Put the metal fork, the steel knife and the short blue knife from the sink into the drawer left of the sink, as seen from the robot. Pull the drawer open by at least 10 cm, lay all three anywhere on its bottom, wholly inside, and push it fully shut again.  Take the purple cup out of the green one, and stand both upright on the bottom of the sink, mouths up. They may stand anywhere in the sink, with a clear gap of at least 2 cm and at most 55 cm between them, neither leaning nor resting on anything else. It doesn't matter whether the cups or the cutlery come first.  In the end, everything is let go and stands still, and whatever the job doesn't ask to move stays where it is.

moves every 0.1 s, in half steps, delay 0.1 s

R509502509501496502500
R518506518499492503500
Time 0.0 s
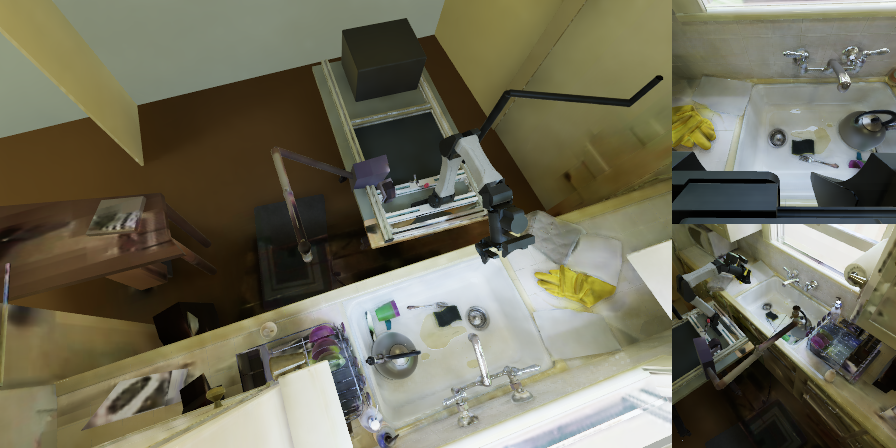C567 R638766320524564427405501470073

R546514544500482509500
R567524570498474514500
R589544597502464521493
R594562610502462528493
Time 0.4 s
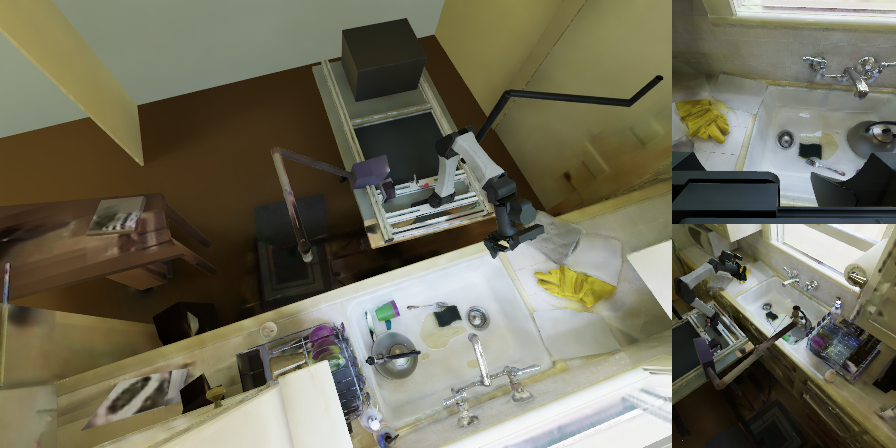C567 R648765327532562428409498458071

R598570615502462532493
R595572616502464532500
R590568612501466533493
R591570609499468534500
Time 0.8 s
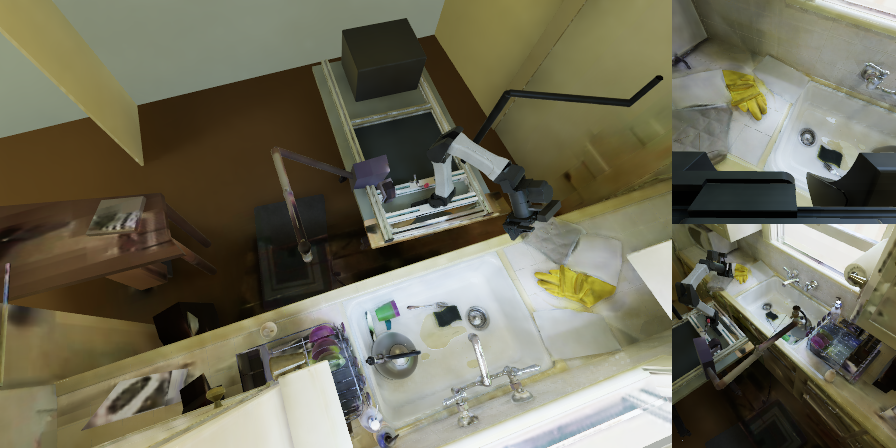C567 R669770348545564438427487433061

R593576608500468536494
R596570607497466535500
R602556604494466529495
R608542603494464525495
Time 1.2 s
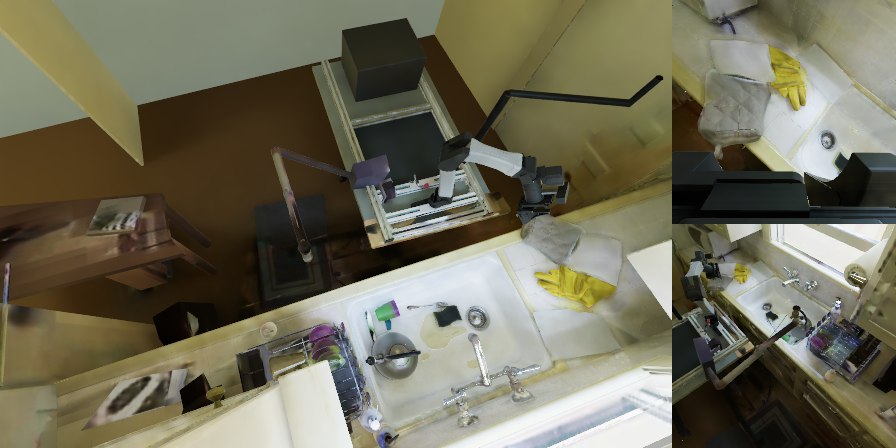C567 R687780368547572450450475417053

R610540607494462523494
R609544609494460525500
R607548610493458528494
R610552611492456529500
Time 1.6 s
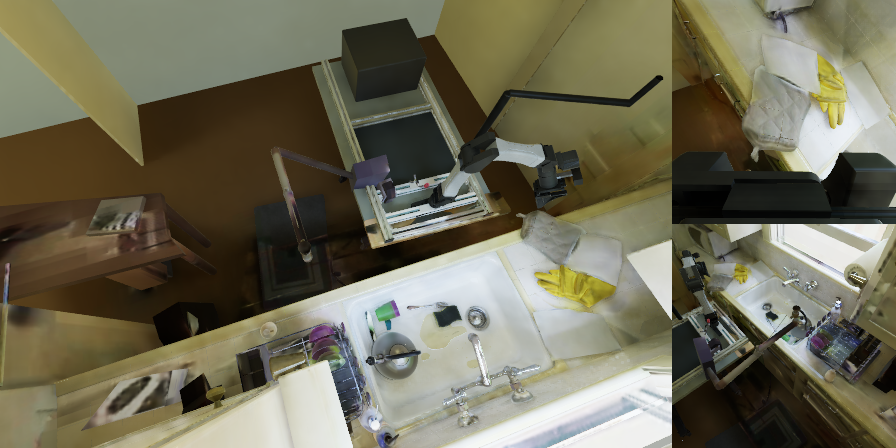C567 R707785387550577460473469409044

R607568606486454527495
R604586603479452526495
R585620583467456523500
R574642564456460519500
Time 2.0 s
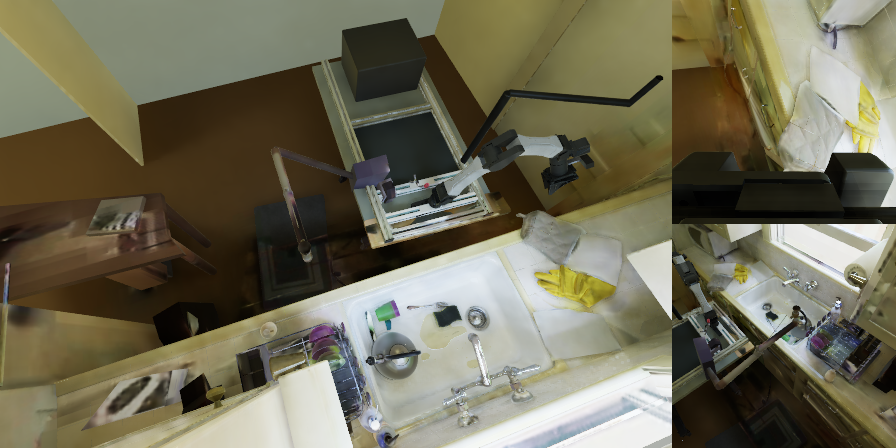C567 R723792403550580467496464407037

R546664531443470515500
R529674508434476510500
R504684485427482509500
R483698470420488514500
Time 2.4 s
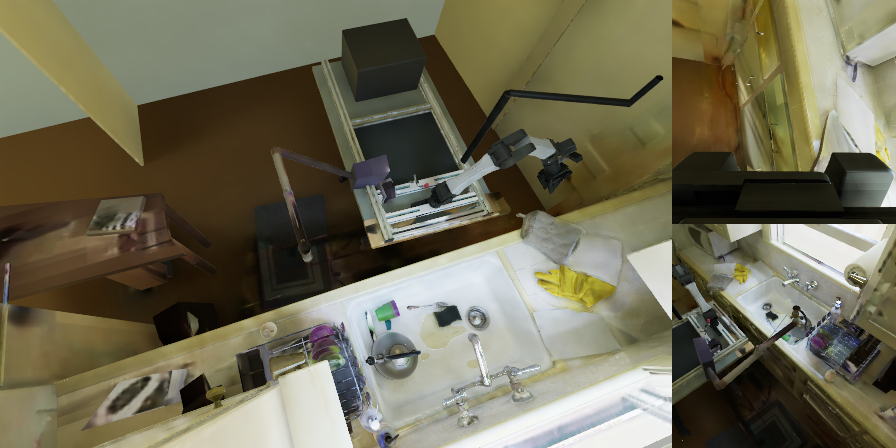C567 R739813414560570462510446417037

R476692456430492521500
R478674446440494523500
R484634441456496519500
R490604443470498517500
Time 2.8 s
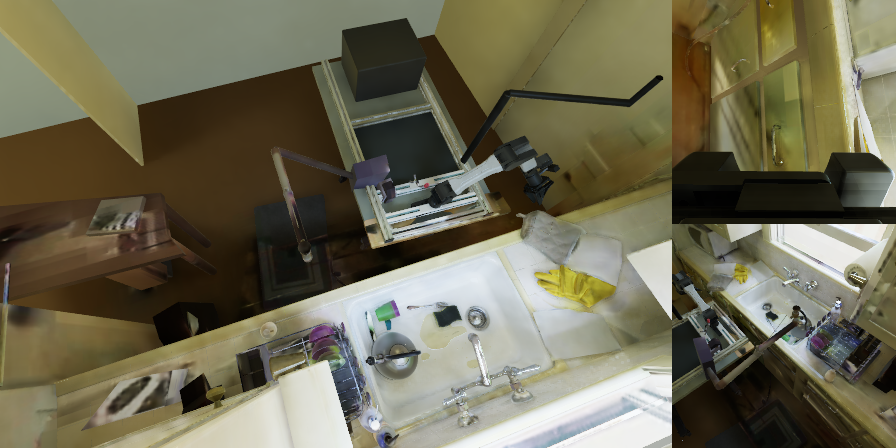C567 R743842412564555447513424437037

R492572453480500514500
R499550461487500511500
R496532478491500509500
R492528488493500508500
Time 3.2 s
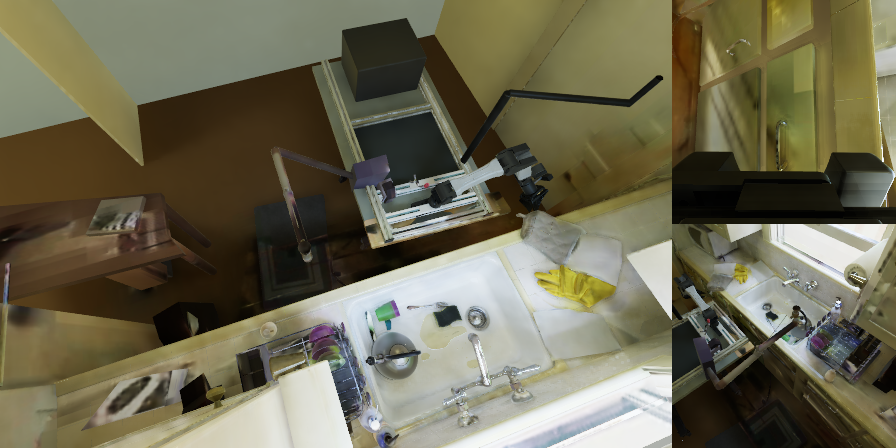C567 R744853406562552442517418445037

R488528493494500510500
R483532493494500510500
R480534492494500510500
R480536490494500510500
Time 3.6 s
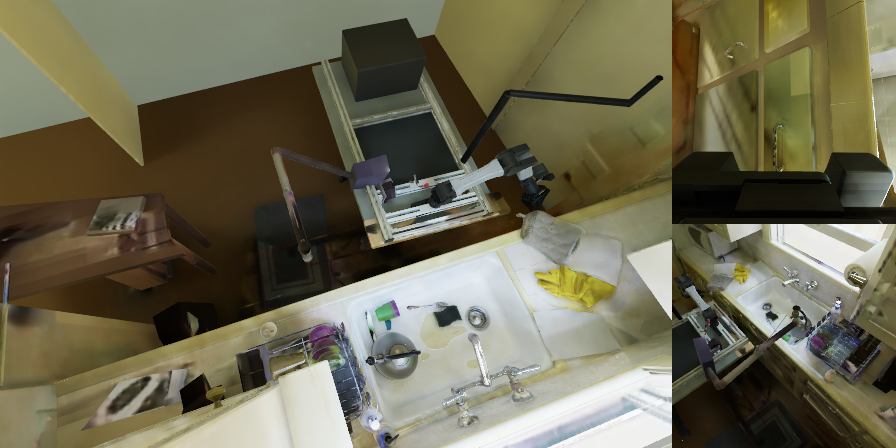C567 R745853406563551442516418445037

R482530491494500510500
R488518495496500506500
R495504498
hold
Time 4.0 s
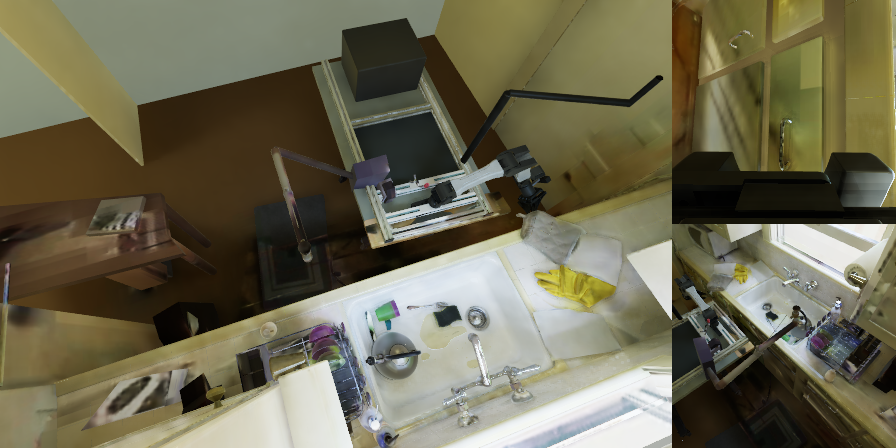C567 R743857405561552441519417447037

hold
R505506493
R511512486
R529530473
R544542458
R550544456
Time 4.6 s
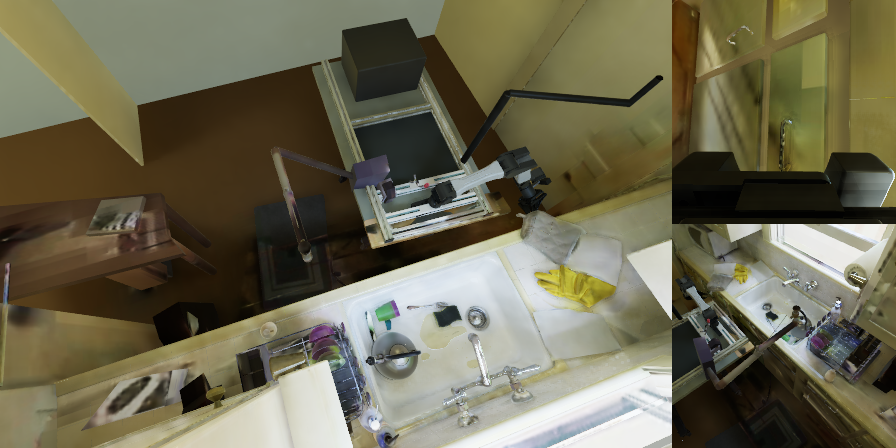C567 R744858403560552440520417448037

R545540460
R541530475504496498500
R540522485504494498500
R534516492504494498500
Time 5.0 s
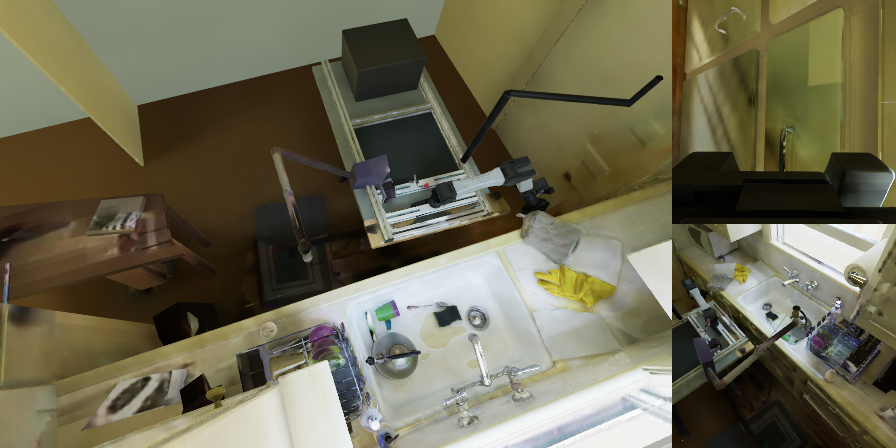C567 R750866394558552438519417448037

R530514494504494498500
R521510498504496498500
R513506498
R509504500504496498463
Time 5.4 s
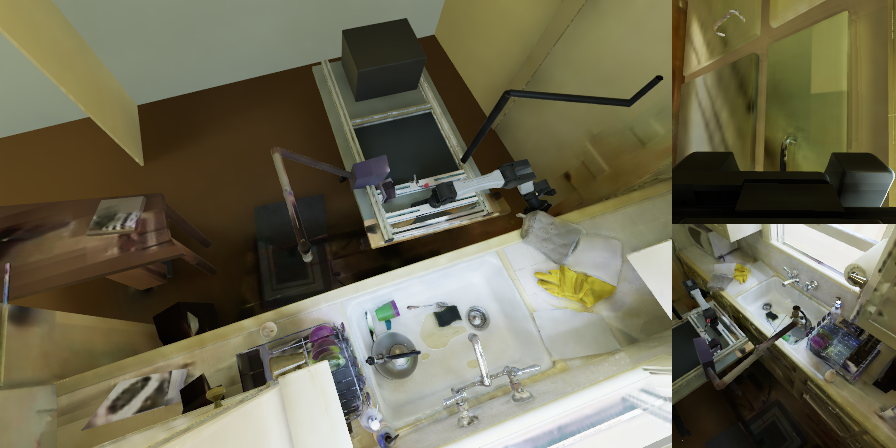C567 R753868393560552439520417449037

R509504505504496498463
R508504503504496498477
R507502501504498498493
R507502501504498498493
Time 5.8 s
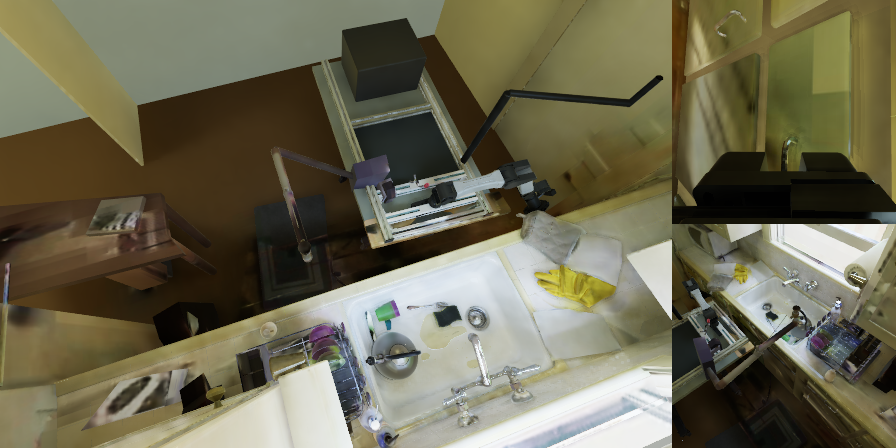C567 R753868393560552439520417448007

R507502501504498498493
R507502501
R507502501
R507502501
R507502501
R507502501
R507502501
R507502501
R507502501
R503502512
R501502524
R490502556507498501493
R479502584509500500493
R467502620512498501493
R456502653512496501493
R453500672513494500494
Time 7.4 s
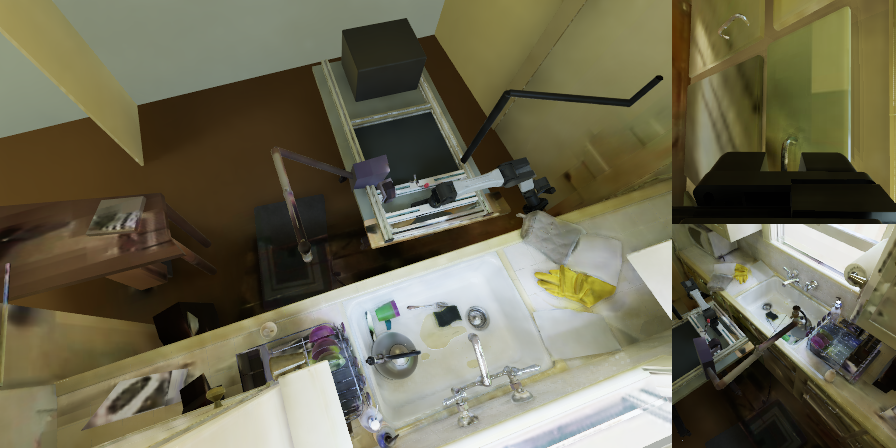C567 R752868399558554439519418446006

R452500679517494498494
R454500674519496498494
R455500669521496497494
R461500653518498496493
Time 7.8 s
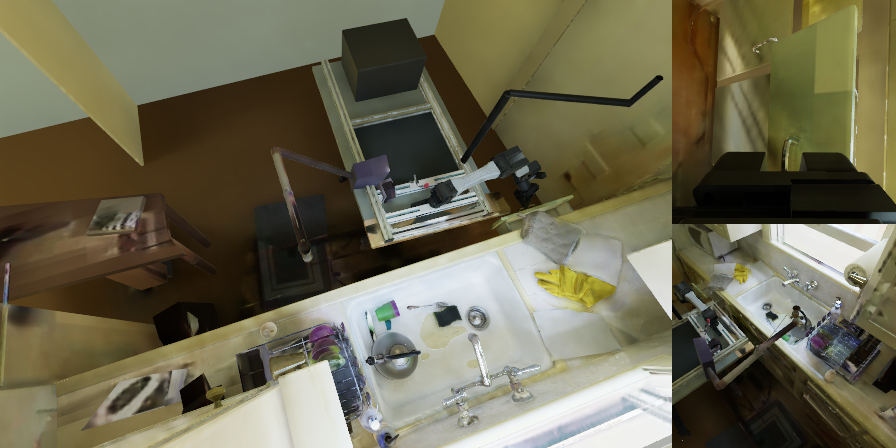C567 R744868421557558441523421444007

R464500640515498495493
R470500621513498494493
R476500610514498493493
R481500589513496494493
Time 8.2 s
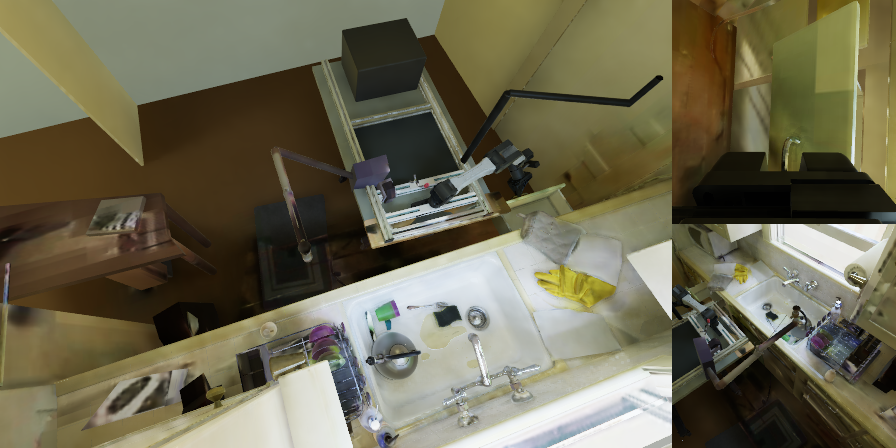C567 R740868435556560443523423441007

R486500576513496494493
R490500563511496495493
R491500555511494495493
R498500537510494497527
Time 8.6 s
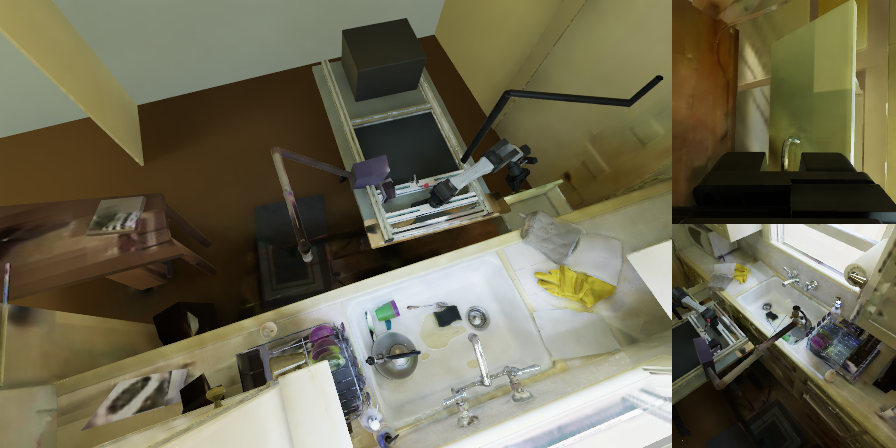C567 R738868440556560443522423440007

R502500519510494497527
R501502520510494497523
R493498508504494503500
R499484512
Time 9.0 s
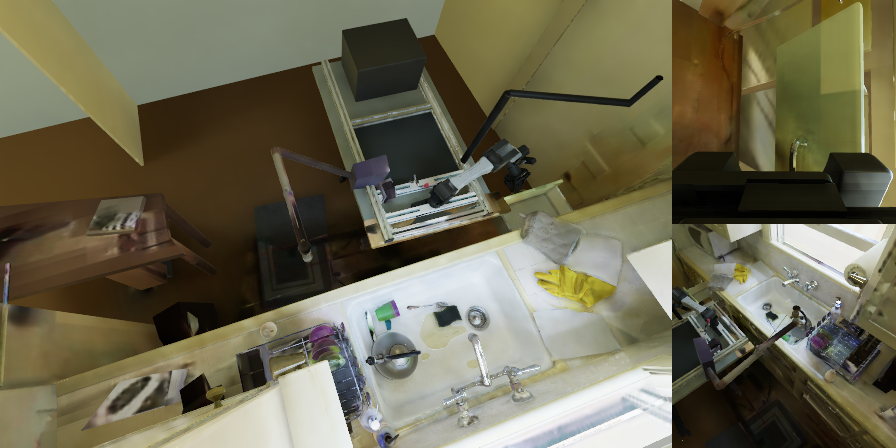C567 R738871442557561445521424438035

R503476512
R503476514
R503476514
R504476513
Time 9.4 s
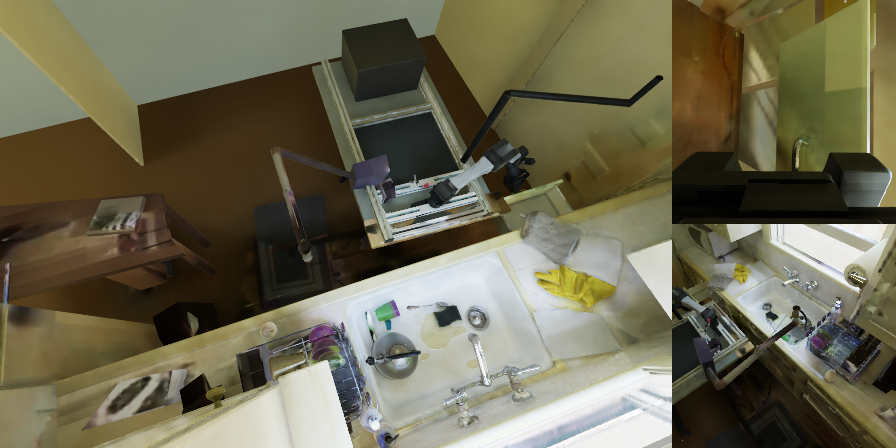C567 R738872441557561445523424439034

R507478514
R508480512
R504488509
R501496506
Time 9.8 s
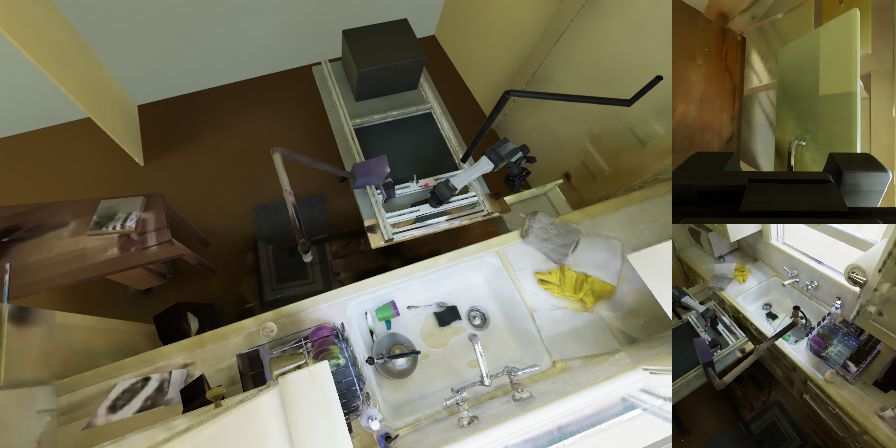C567 R738869442558562447523425438034

hold
hold
hold
hold
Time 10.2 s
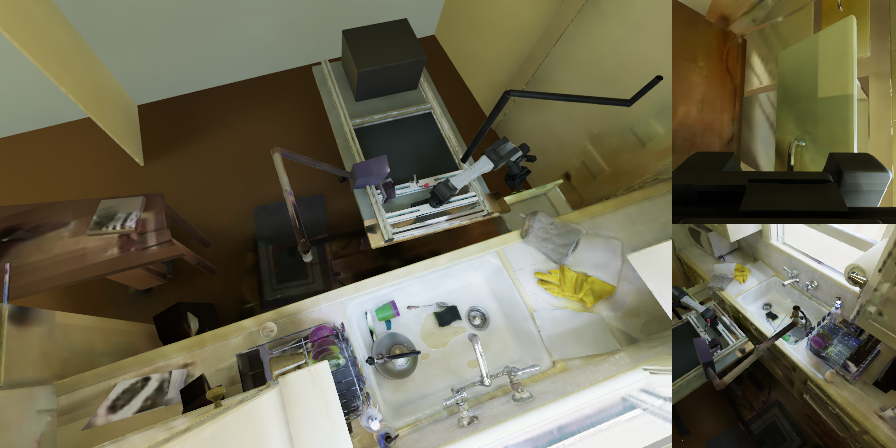C567 R738868443558562448523426437034

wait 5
R493492504
R486484511
R473452513508502503500
R465418515516500506500
R470370506532502507500
R478340495548504508500
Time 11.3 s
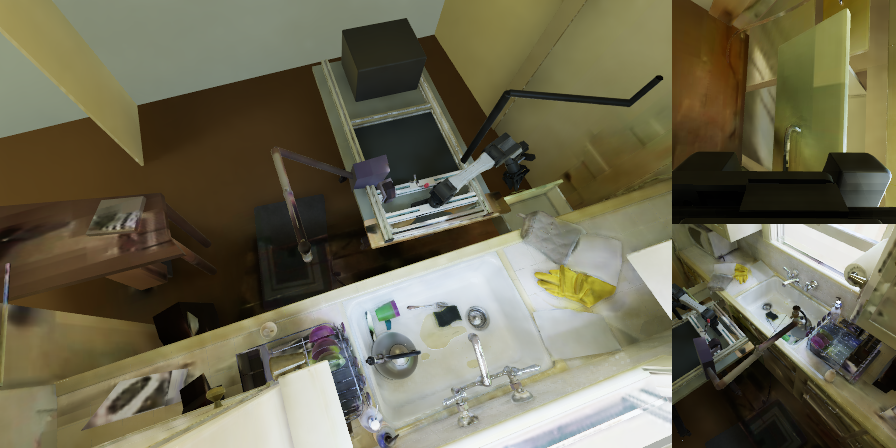C567 R733865443556564448525427437034

R477334471559508511500
R476346443566514517500
R467372414568522520500
R460394404570524524500
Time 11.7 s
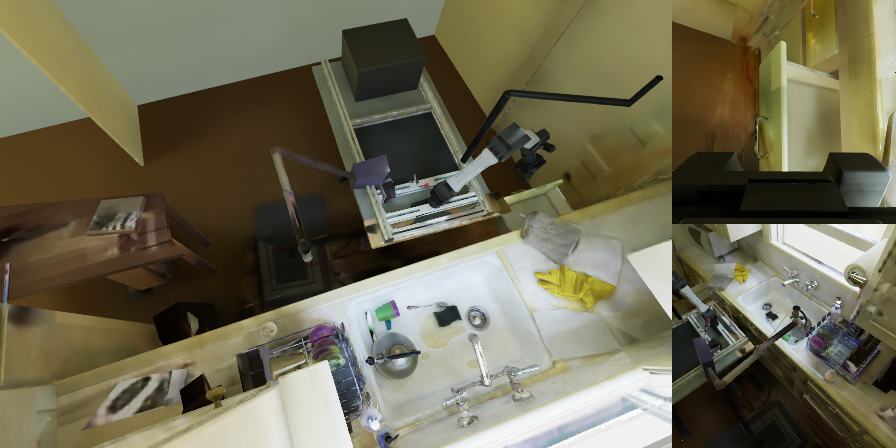C567 R730831438551579466523449417034

R446416397565534519500
R438426397562544514500
R427450391550562507500
R422468387539574503500
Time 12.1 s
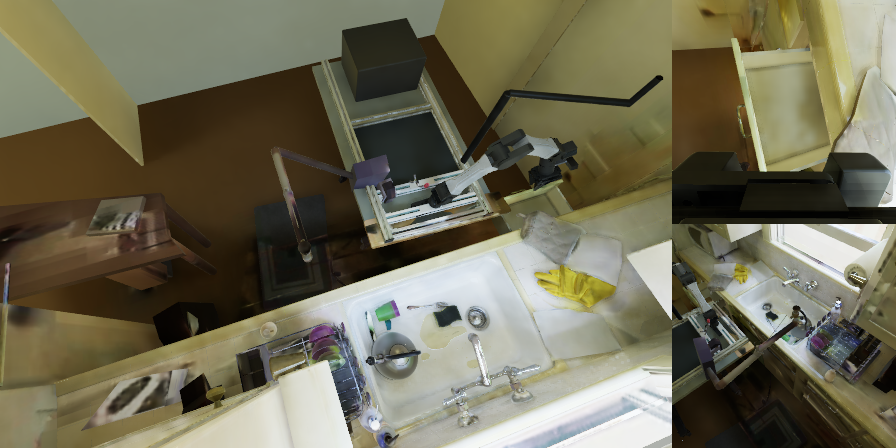C567 R723813417540590481504478403034

R416490383525584501500
R415502381519590502500
R415504377513594500504
R417502371510598497500
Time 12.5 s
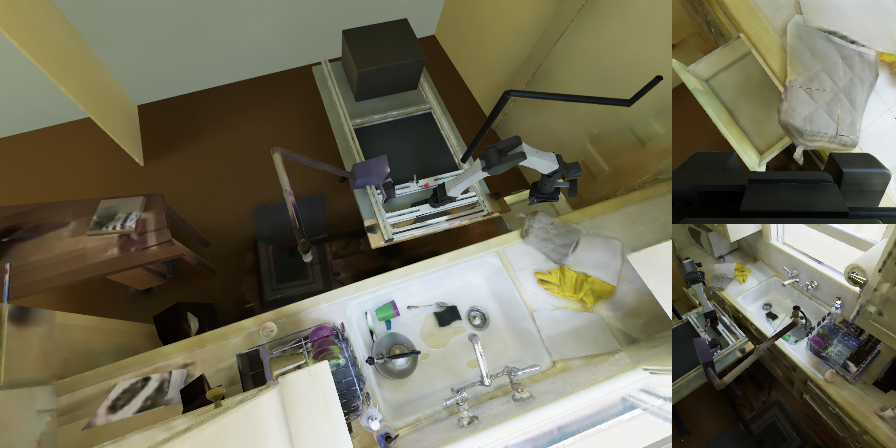C567 R711809397532592478462491408034

R415498366505598497500
R413498367505598497500
R407500369505598497500
R401504370506598499500
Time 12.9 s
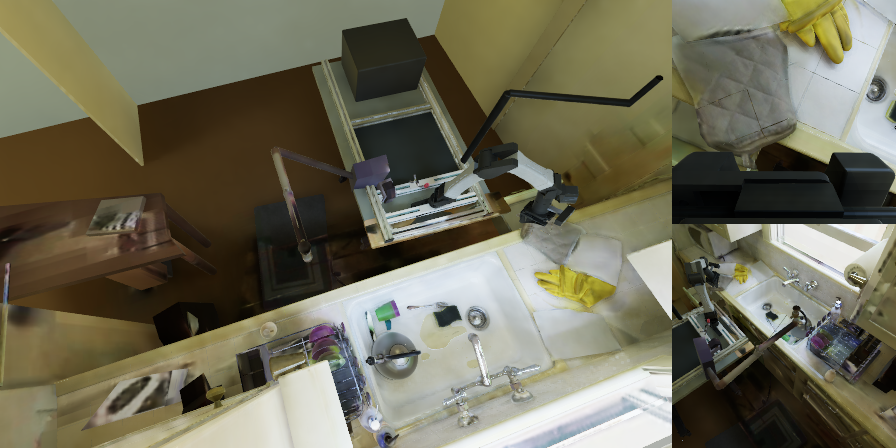C567 R698808374520593467421495439037

R392506375504596500500
R387506377504596498500
R376508382504594498500
R371508385504594498500
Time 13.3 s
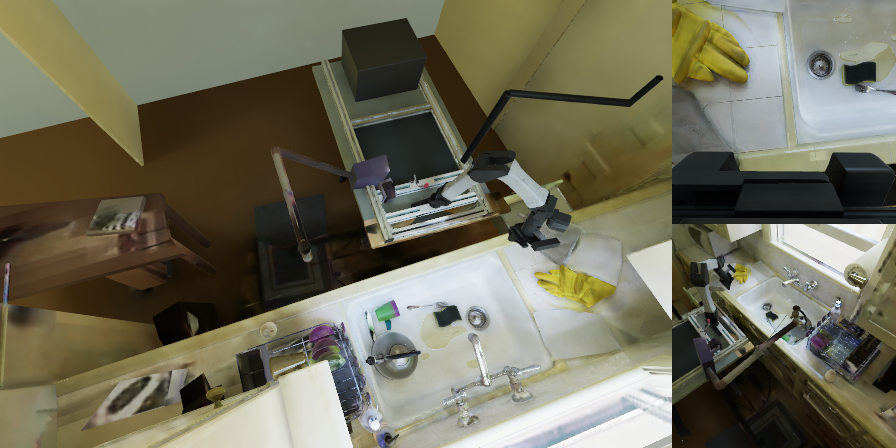C567 R682807351502593464401497487037

R363512393504590500500
R361514398504586500500
R357516403504584500500
R356520406505580502500
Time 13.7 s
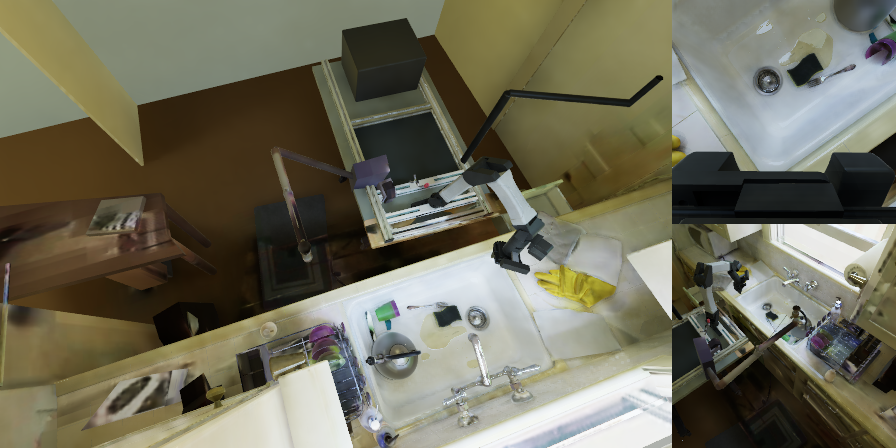C567 R659807331487594467407499536037

R358522405505580502500
R364524399505578502500
R366532398504578500500
R367542400504576500500
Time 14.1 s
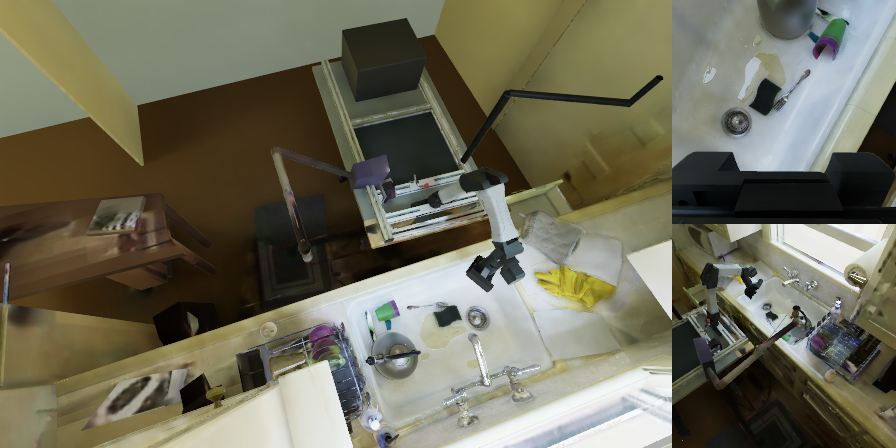C567 R635809315474594478432499573037

R371570409504572500500
R377594417506568499500
R393626432504558500500
R408644440504552498500
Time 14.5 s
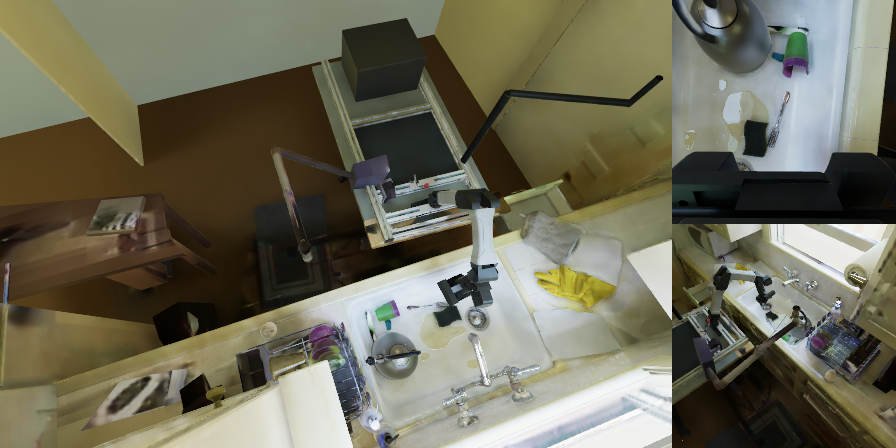C567 R613819300469594490464498593037

R431650463504538500500
R445648474504530500500
R460628486504520500500
R469612495506516499500
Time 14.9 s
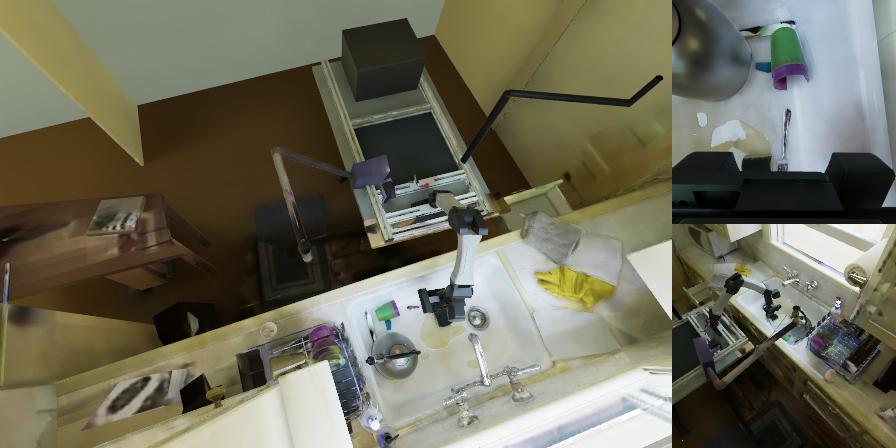C567 R602841293468595496484499599037

R477582498506510499500
R480564501504508500500
R484542499503506501500
R488528499
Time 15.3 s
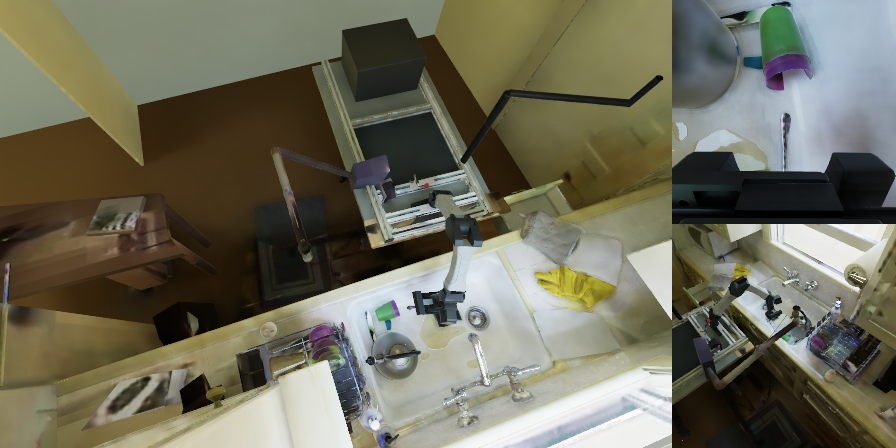C567 R600852292468595498488498599037

R490526503504504500500
R490526503504504500500
R490526503504504500500
R491526504504502500500
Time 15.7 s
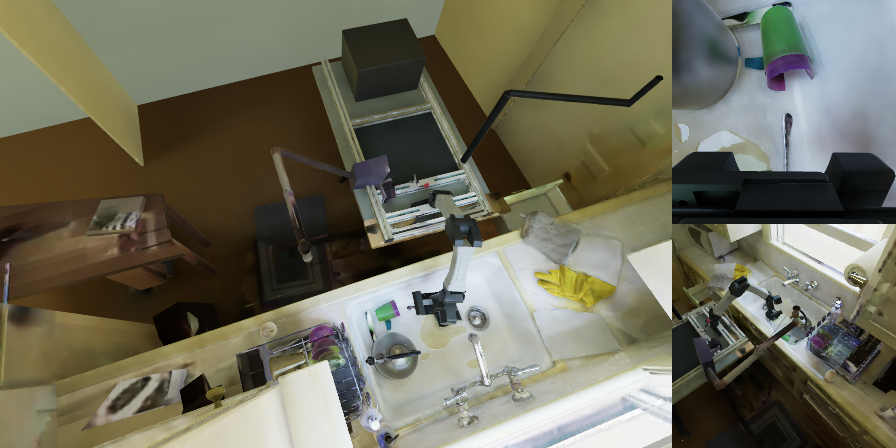C567 R600852291468595498489499599037

R490522507
R493512504
R496504500
hold
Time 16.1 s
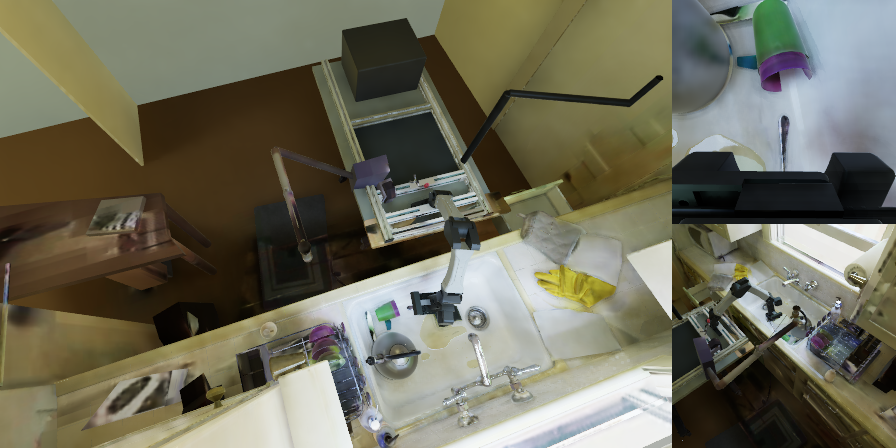C567 R599855293468595500490496599037

hold
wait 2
R501514502
R501528506
R501556515503498501500
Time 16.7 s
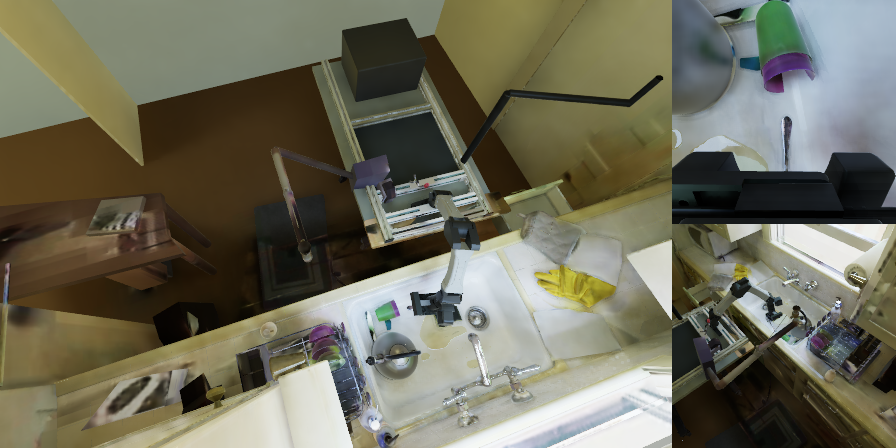C567 R598855292468595499490498599037

R503582530507496501500
R504582540511496499500
R505572547515496499500
R504552540513496498500
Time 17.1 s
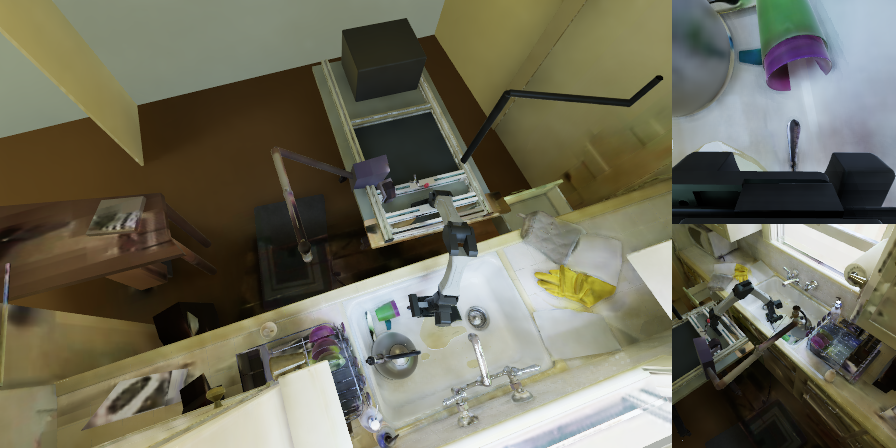C567 R598865290467594496490501599037

R504538527508496498500
R503530525508496498500
R504528527508498498500
R503524525508498498500
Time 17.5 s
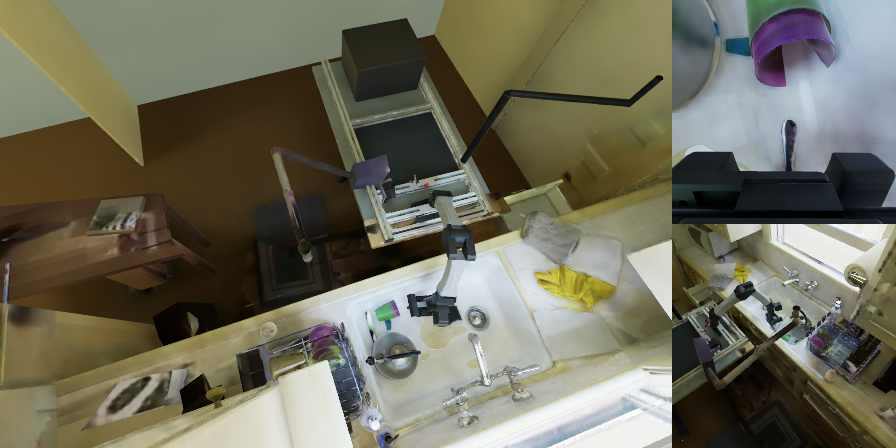C567 R598870292467594497489499599037

R504516522506498499500
R503512521506498499500
R503512521506498499500
R503512521506498499462
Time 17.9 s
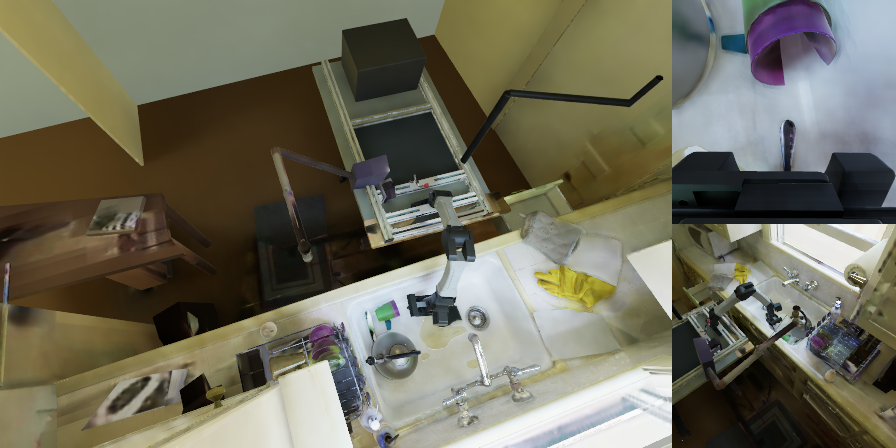C567 R598871292467594497489499599037

R503512521506498499462
R503512521506498499476
R503512521506498499491
R503512521506498499491
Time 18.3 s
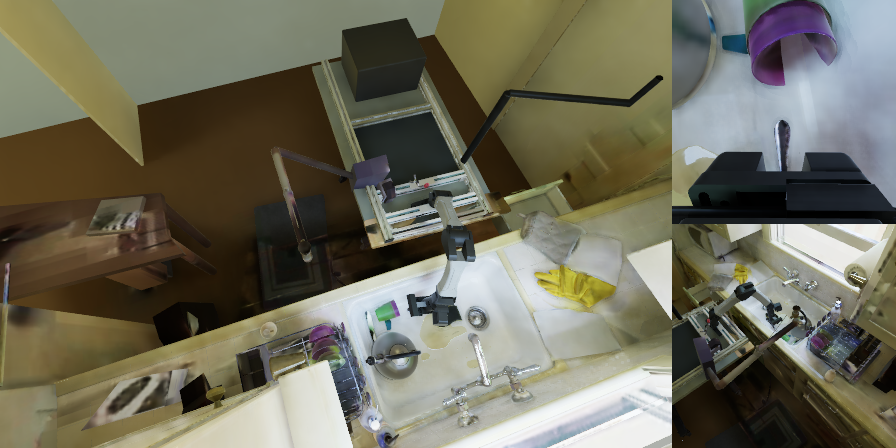C567 R598871292467594497489499599009

R503512521506498499491
R503512521506498499491
R503512521506498499491
R503512521506498499491
R501512520506500499491
R501512520506500499491
R502512519506498499491
R503512521506498499491
R503510521506498499491
R503476505500498500491
R500440491493498499491
R500420496496500500491
R500402491
R499372476489498501491
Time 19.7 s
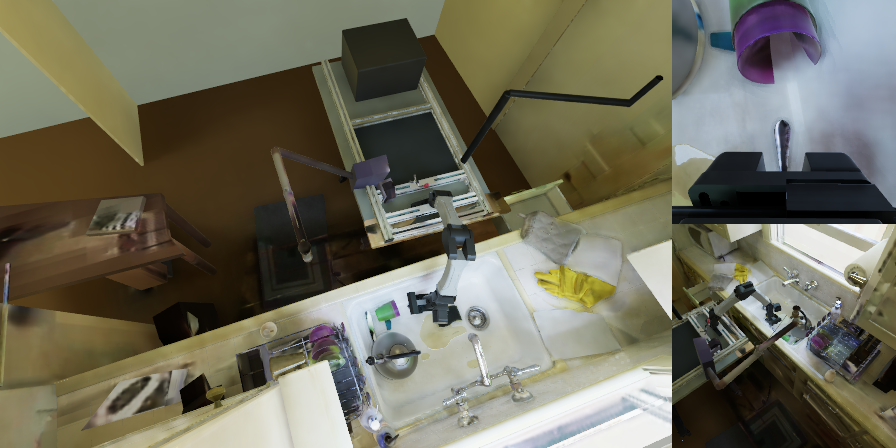C567 R598869296467594501489495599009

R500354473488498499491
R509330478488496499491
R515312477487492500491
R528298475484486499491
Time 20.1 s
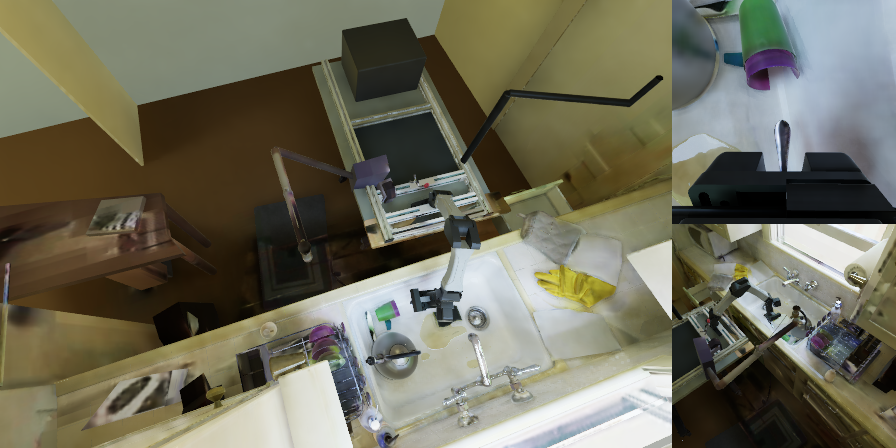C567 R599856298467594504488492599009

R540292467480480501491
R566304479478466500491
R585322496479456499491
R611360531482442500491
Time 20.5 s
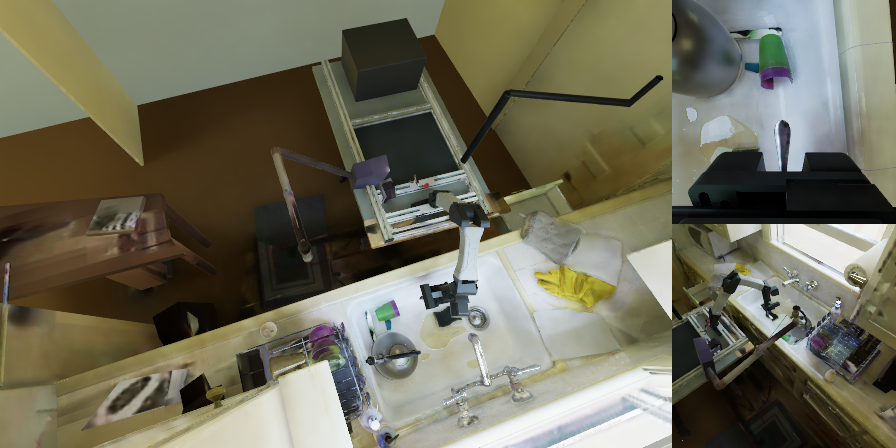C567 R605828300467594501478491597009

R627394556484434499491
R640430581488426499491
R642450591491422500491
R641460594491422500491
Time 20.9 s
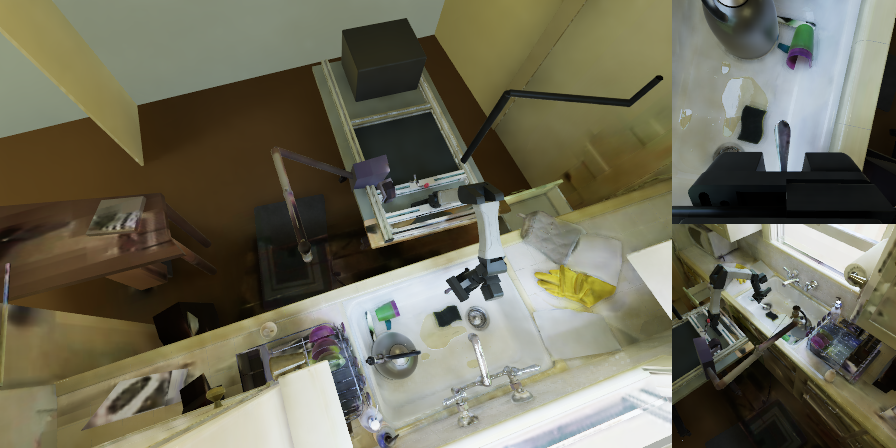C567 R626815310469594486446495584009

R639460594491422500491
R639458594490422498491
R639458594488422497491
R638460595489422496491
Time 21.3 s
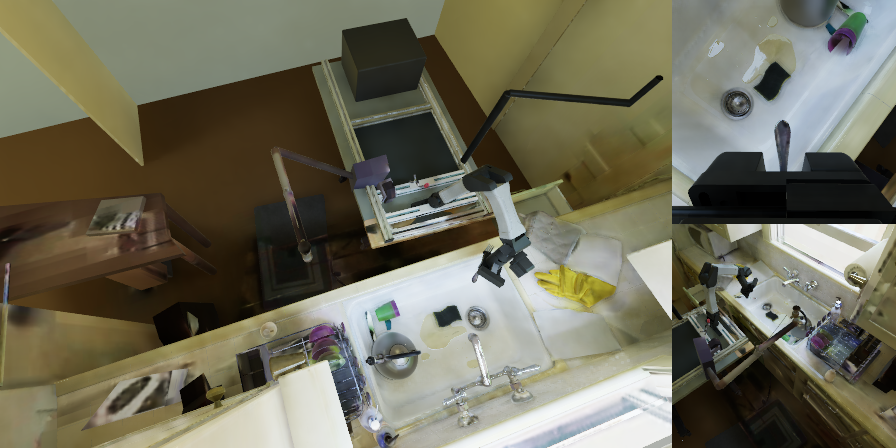C567 R650813326477594473415495553009

R636462596489422496491
R632464598489420496491
R631464601489418496491
R632462602489416496491
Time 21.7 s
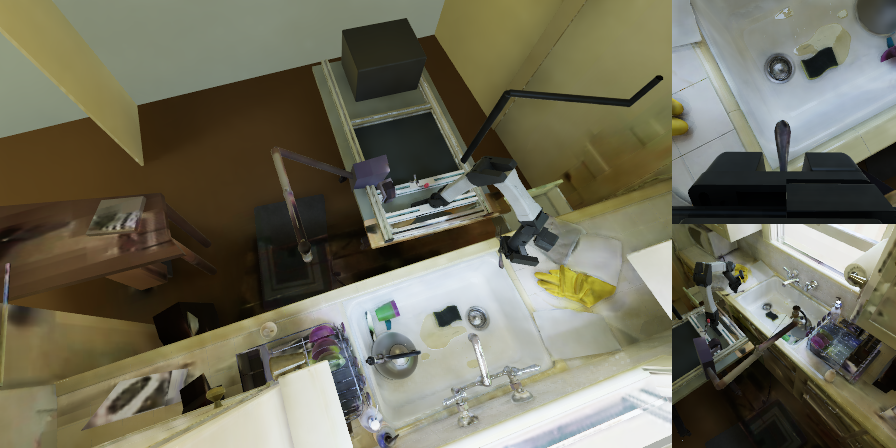C567 R673812344491593464401495511009

R636462601491414495491
R643464597491412495491
R641470602494410496491
R635474608494408496491
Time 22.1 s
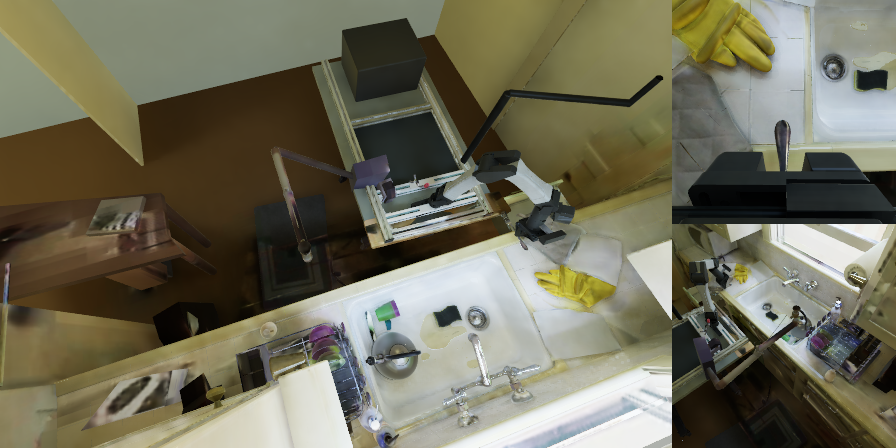C567 R694811362508592461407493465009

R634474610496406495491
R632472611496404497491
R630472612498404496491
R628472616498402496491
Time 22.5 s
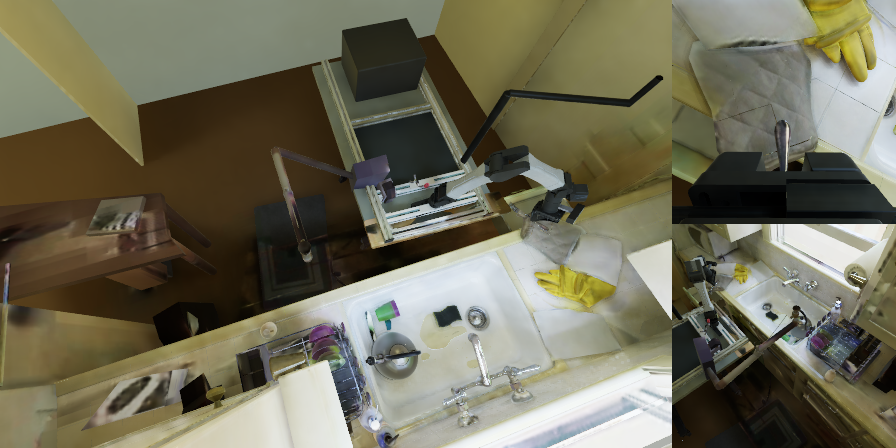C567 R715811380524592468434491425009

R622474618497402499491
R622482618497400499491
R622492618496400497491
R613526599494408496491
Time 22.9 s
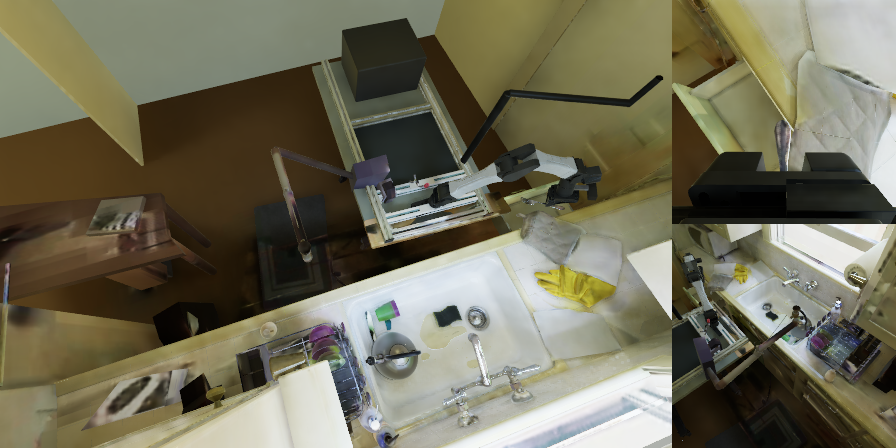C567 R735812398535592482477490403009

R605554582493418495491
R583594551490436494491
R569618528488450493491
R551632513486462494491
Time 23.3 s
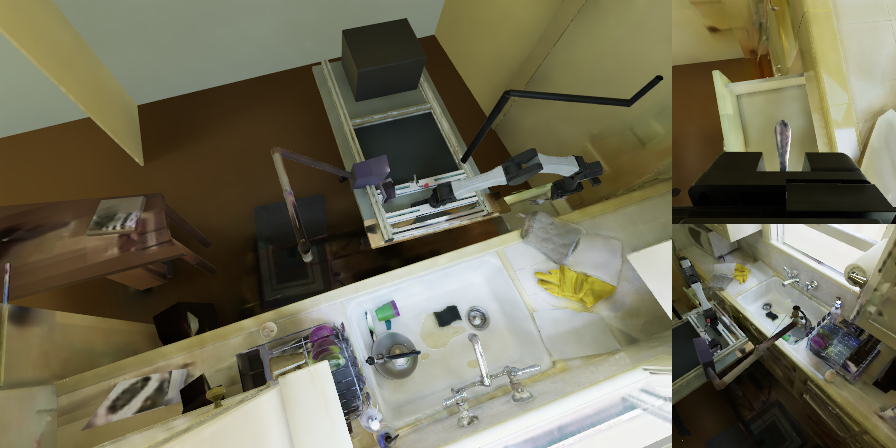C567 R750824409540591492512487402009

R538640506487470495491
R518640505490476498491
R498640505492482502491
R486620507495488504491
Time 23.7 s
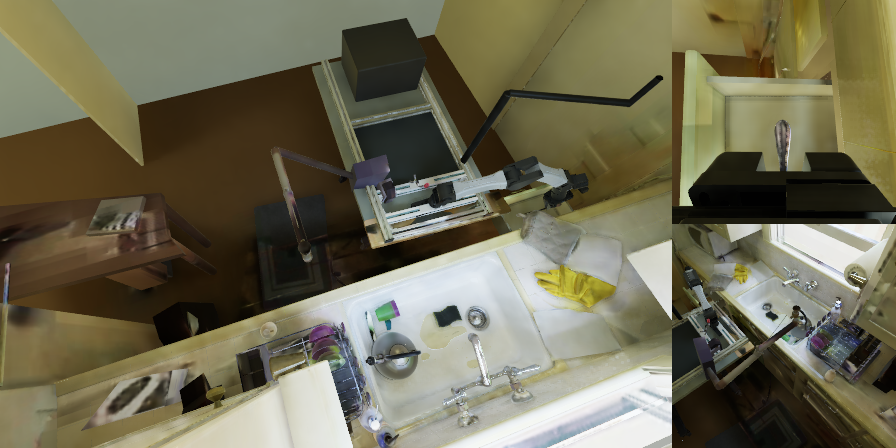C567 R758848409547588494525480405009

R483598506497492504491
R488566508
R493546508
R495530509
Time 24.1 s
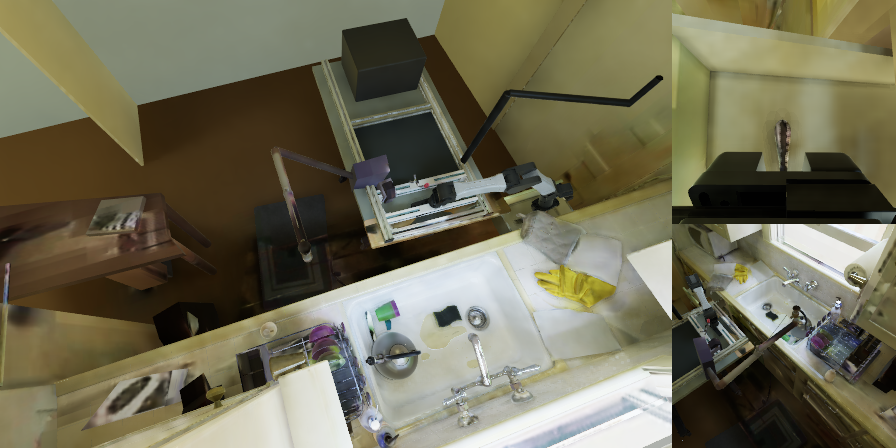C567 R755869409545589494529478407009

R495524509
R495514509
R497506508
R498500510500498500517
